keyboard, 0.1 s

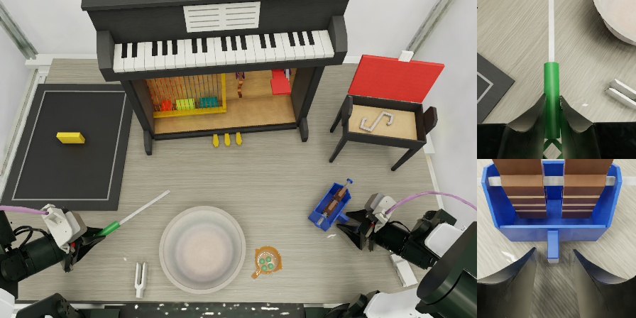R 277 806 219, -72 37 59, 63 0 77, 40. L -289 723 166, 69 46 56, 60 6 -80, 16. Camera 826, 1 90 43, 100 -2 0

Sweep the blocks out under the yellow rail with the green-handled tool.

R> s1 L> d10 r2 w7 q1 x16
